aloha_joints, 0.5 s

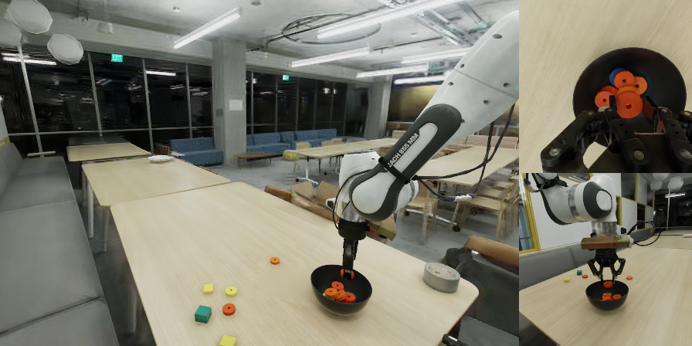R joints -13 7 6 -143 -2 150 -24, 466 -50 105, -1 -2 -100, -34 94 -1, 35. Camera 200 578 550, 69 -69 -24, -71 -71 1
[-0.220, 0.114, 0.111, -2.499, -0.039, 2.620, -0.427, 0.42]

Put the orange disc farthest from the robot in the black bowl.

[-0.234, 0.090, 0.110, -2.567, -0.007, 2.669, -0.475, 0.00]
